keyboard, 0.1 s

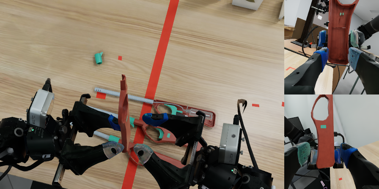R 1 611 128, -84 -37 39, 27 34 90, 44. L -32 635 126, 92 -38 -3, -18 -35 -92, 30. Camera 902, 0 96 29, 100 0 0

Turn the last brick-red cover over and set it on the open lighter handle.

L> x11
